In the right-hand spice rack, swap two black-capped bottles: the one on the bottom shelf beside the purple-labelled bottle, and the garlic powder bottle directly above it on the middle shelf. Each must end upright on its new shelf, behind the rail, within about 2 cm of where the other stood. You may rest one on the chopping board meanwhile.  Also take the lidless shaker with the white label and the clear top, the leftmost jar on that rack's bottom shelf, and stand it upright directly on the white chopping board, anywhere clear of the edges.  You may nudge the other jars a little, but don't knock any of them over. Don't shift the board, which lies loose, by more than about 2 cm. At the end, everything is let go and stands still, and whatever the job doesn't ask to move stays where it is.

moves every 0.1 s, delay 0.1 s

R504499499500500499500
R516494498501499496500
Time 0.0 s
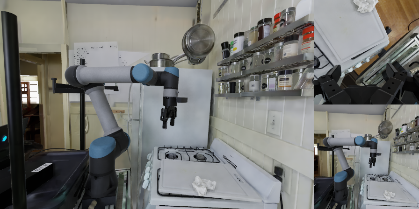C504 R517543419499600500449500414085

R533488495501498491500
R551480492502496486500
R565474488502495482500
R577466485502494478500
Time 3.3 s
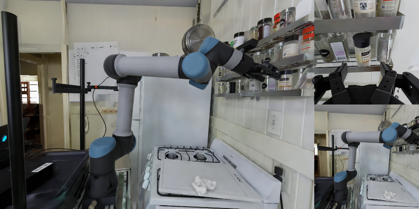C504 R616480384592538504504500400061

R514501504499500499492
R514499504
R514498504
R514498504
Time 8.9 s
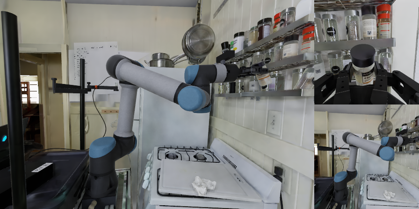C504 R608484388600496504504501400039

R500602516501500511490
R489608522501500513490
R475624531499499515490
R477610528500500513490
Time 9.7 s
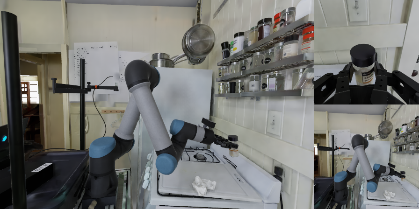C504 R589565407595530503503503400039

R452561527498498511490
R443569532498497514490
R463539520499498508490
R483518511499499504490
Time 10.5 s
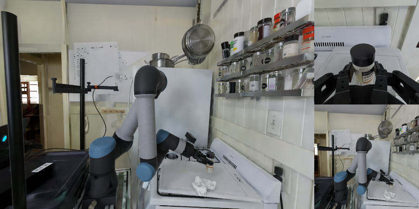C504 R572584416590543504504500400039

R499501502
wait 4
R500506501
R500510500
R500514500
R500513500
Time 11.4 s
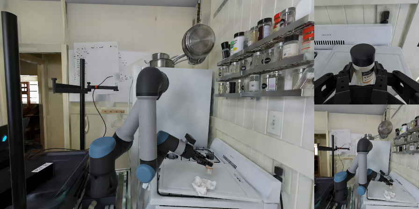C504 R572587417590543504505500400039

R500512499
R501511499
R501508499
R501506499
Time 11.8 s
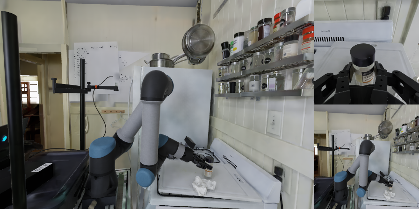C504 R572591417590543505505500400039

R500503499
hold
R501500499500500500514
R501500499500500500511
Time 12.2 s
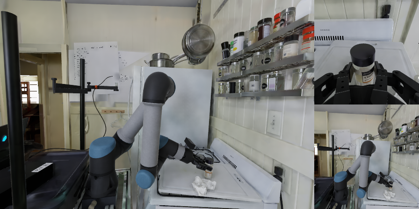C504 R572592417590543505505500400039

R501500499500500500511
hold
R491492498
R481485498
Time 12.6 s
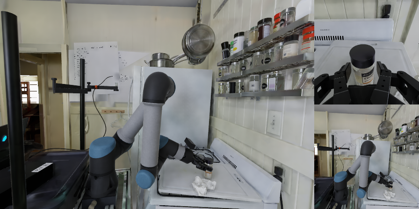C504 R572592417590543505505500400049

R471477497
R468475497
R480464494500501499500
R494455491500501498500
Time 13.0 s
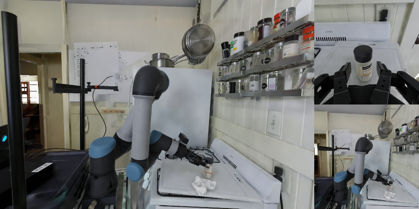C504 R562585416590543505505501400049

R513444487500500497500
R520442486500500496500
R526439485500500496500
R526440486500500496500
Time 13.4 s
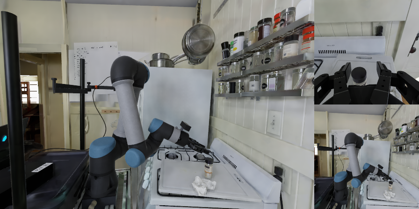C504 R567563411592540504505501400049

R527440485500500496500
R526440485500500496500
R526440485500500496500
R526440485500500496500
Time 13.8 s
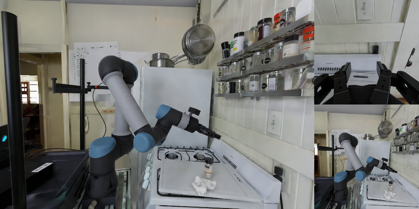C504 R576544407593536505505501400049

R526441485500500496500
R526440485500501496500
R526440485500500496500
R526440485500500496500
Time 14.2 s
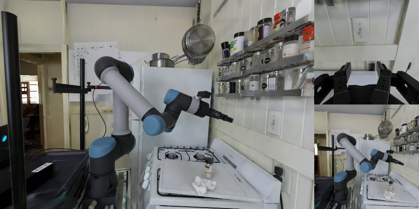C504 R586523402595532505505500400049

R526440486500500496500
R526440486500501496500
R526440486500500497500
R526441486500500497500
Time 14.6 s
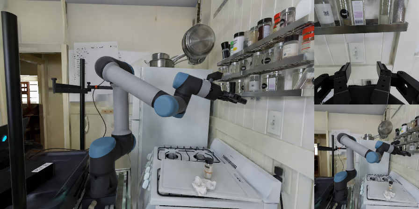C504 R596499396596527504505500400049

R526441486500500497500
R526442485500500496500
R526443485500500496500
R526443485500500496500
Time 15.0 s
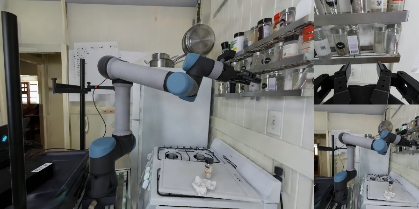C504 R606477391597522505505500400049

R526443485500501497500
R526444485500500497500
R522453487
R518460489501500498500
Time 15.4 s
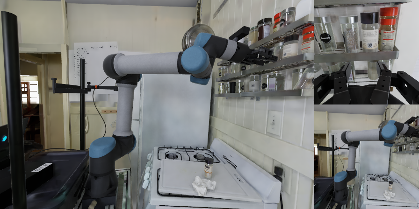C504 R615457386598518505505499400049

R513472492
R511477493500501498500
R506489495
R502495497
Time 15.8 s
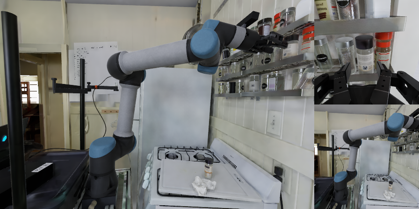C504 R619448383599517504504499400049

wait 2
R504501500
R509503500501500501500
R512503501
R513501502
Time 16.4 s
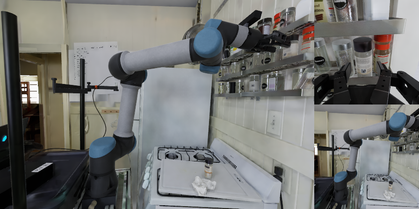C504 R622449383598517504504500400049

R513500502
R513500502
R513500502
R513500503
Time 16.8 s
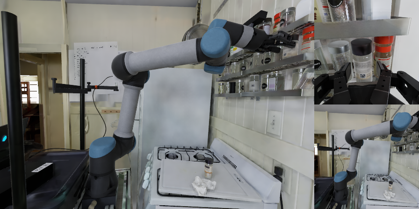C504 R625449383598517504504500400049

R512500503
R511500503
R508500503
R506501503
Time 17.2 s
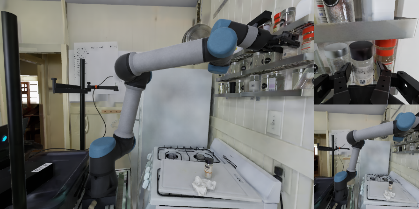C504 R629448383598517504504500400049

R504501503500500500476
R503500502500500500476
R502500502500499500479
R501500502500499500487
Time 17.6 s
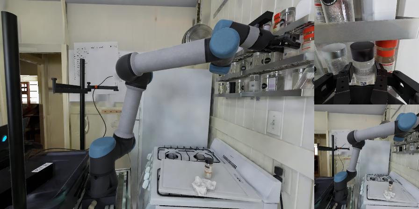C504 R631449383598517504504500400039

R501497502500500497487
R500494501500500494487
R500494501500500490490
R499496501501499488490
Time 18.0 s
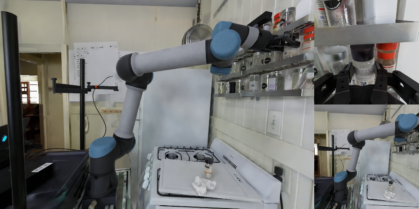C504 R631447384599511504504499400039

R498499499501500486490
R497501499501500485490
R497503499501500484490
R497503499501500484490
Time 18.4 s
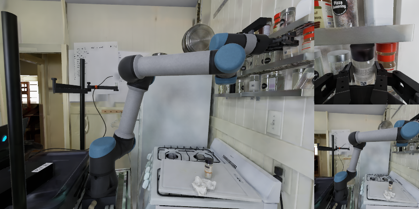C504 R630446384600491504504499400039

R496503499501500484490
R495503498501500484490
R494503499501499484490
R493503499501499485490
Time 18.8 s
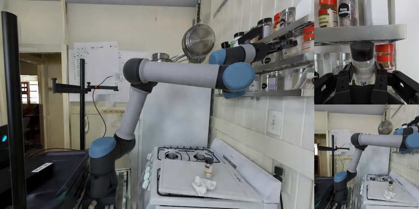C504 R628446384595470505505499400039

R493501499501500488490
R492499498501500490490
R491495499501500493490
R489491500501500494490
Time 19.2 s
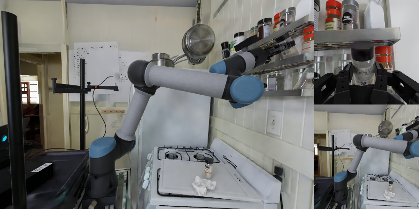C504 R625446384590457505505500400039

R488490499500500497490
R487489498
R484488498
R482486499
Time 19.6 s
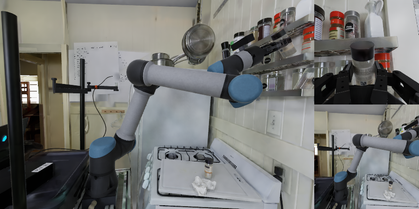C504 R621442383589455505505500400039

R475481499
R470477498
R469476497
R472479498
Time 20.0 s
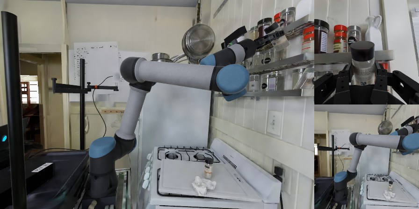C504 R613436383589455505505500400039

R483487499
R492494499
hold
hold
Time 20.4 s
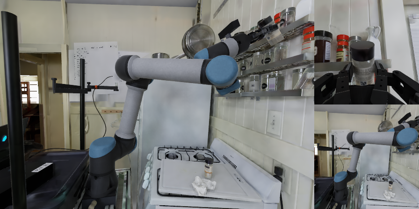C504 R607432383589455505505500400039

R501511500
R505540503
R508575508500501502490
R506595514500500503490
R501592517500500503490
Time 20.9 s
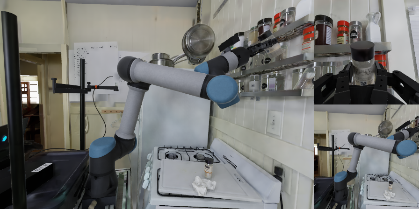C504 R609454385590457504504500400039

R497566514
R498532509
R500509504
R501501502
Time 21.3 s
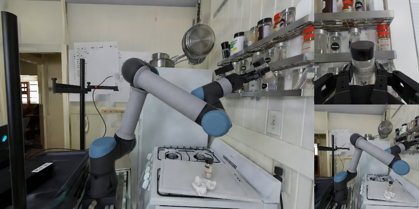C504 R608470388590457504504500400039

R501501502
R500501502
R500501502
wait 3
R506501501
R511503501
R514504501
R514504501
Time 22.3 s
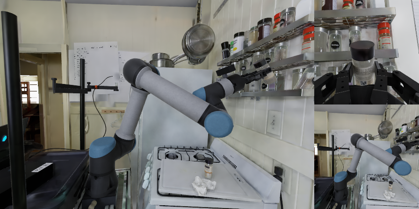C504 R611471388590458504505500400039

R514503501
R514503501
R514504501
R514504501
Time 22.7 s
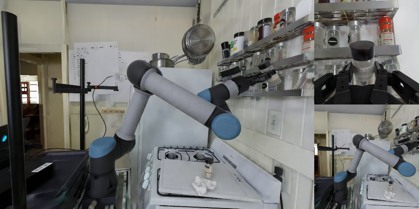C504 R616472389590458504505500400039

R514505501500500501490
R513505500
R513507500
R512508500500500501490
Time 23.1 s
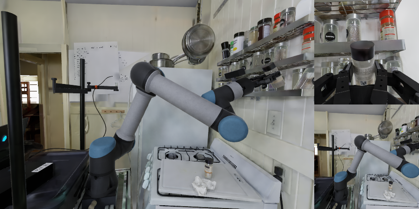C504 R621474389591459504505500400039

R508506501
R506505501500501502490
R506506500500501503490
R506505500500500503490
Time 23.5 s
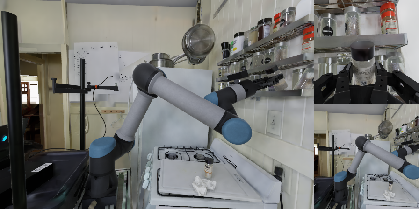C504 R624476389592460504504500400039

R506505500500500504490
R506506500500500505490
R504505499500500505490
R503501500500500506490
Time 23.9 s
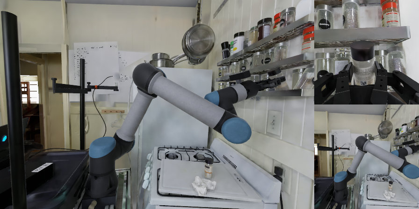C504 R626479389594465504504500400039

R503498500499500509490
R505497499499500512490
R504496500499500513490
R503496499499500510490
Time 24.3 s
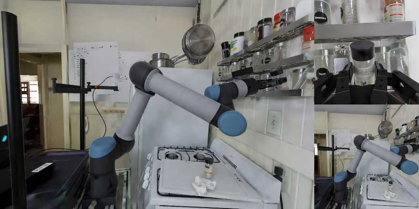C504 R628479390597477505505500400039

R502496498499501511490
R502497498499500511490
R501496497499501510490
R500496497499500508490
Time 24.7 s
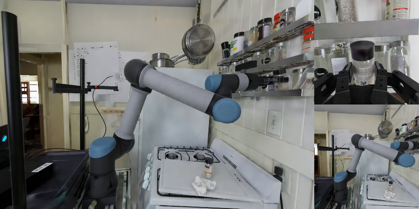C504 R630479390600494505505500400039

R500495496499500507490
R500495496500500507490
R500495495500501506490
R499496495500501505490
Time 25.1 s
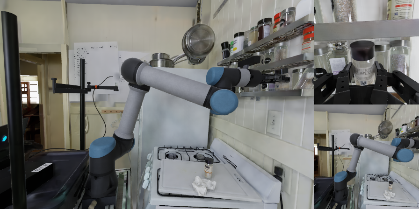C504 R631480389600503505505501400039

R499496495499500505490
R499496495499500505490
R499496495499500505490
R499496495499501505490
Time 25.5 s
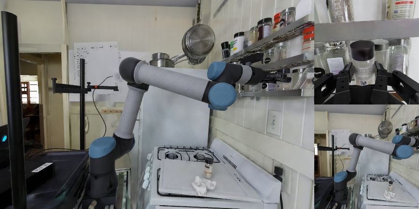C504 R631480388599511505505500400039

R498497495499501503490
R498497495500501502490
R498498497500500501490
R498499496500500502490
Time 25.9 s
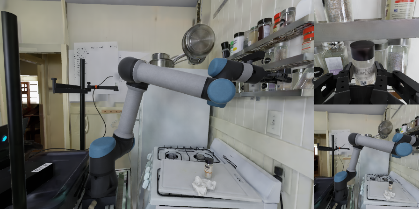C504 R631480388599514505505500400039

R498500496
R499499496
R499499497
R499500496
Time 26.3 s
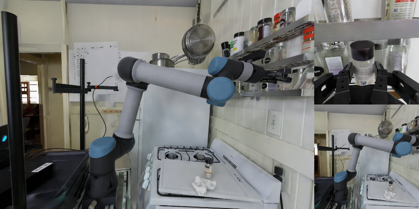C504 R631480387599516505505500400039

R499500497
R499499497
R499500498
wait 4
R500499500500500500519
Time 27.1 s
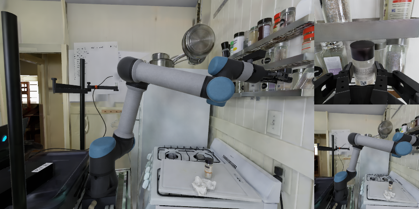C504 R630480387599516505505500400039

R500499500500500500519
R500499500500500500519
R500499500500500500508
R493494499
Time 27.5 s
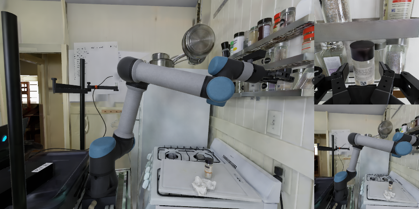C504 R630480387599516505505500400058

R486488499
R477482499
R475480499
R472479499
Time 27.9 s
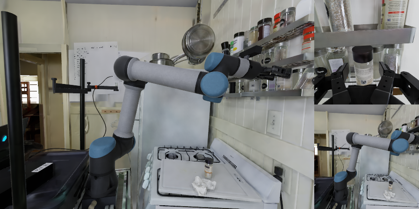C504 R624475386599516505505500400058

R472479499
R474481499
R478484499
R488491499
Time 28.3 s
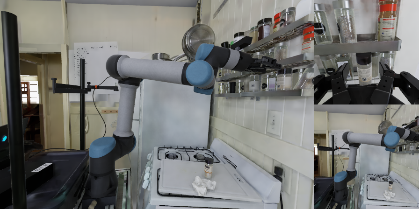C504 R614467386599516505505500400058

R495497500
hold
hold
R504504512500500502500
R512513541501500507500
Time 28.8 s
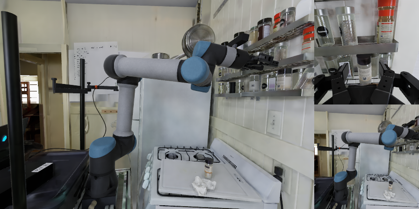C504 R613467386599516504504500400058

R517525579501500513500
R515533604500500517500
R506533604498500517500
R500524576497499512500
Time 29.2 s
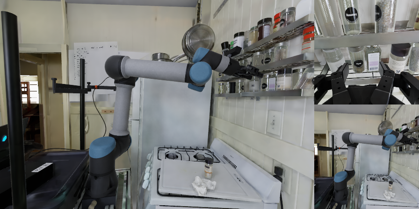C504 R618477418594534504504501400058

R499512539498499506500
R500504512
R501501503
R501501503
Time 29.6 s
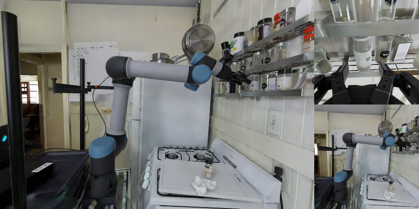C504 R618480426592539504504500400058

R501500503
R501500503
R501501502
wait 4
R504501501
R508503501
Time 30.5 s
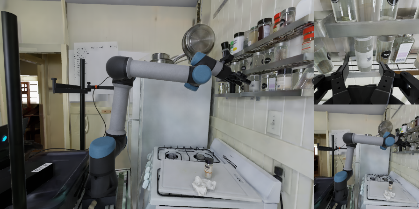C504 R618480427592539504504500400058

R512503501
R512502500
R513500500
R513500500
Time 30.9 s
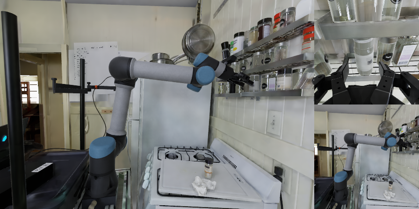C504 R622481427592539504504500400058

R513499501
R512499501
R512500501
R513500501
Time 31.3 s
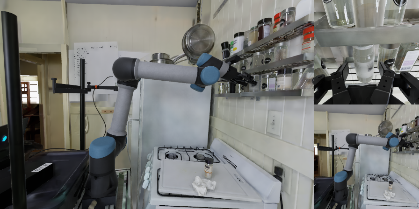C504 R627481428592539504504500400058

R511500501
R510500500
R507501500
R505500500
